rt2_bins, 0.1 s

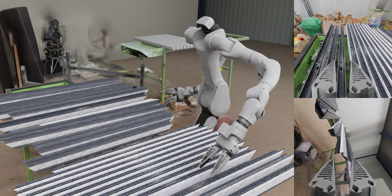R 125 -358 155, 94 -29 -18, 7 -34 94, 66. L 392 737 226, 71 10 -70, 22 -97 8, 60. Camera 1019 1682 955, -33 -88 -34, -94 35 0

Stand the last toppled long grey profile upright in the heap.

0 128 127 128 128 128 128 113 128 128 128 128 128 128 124
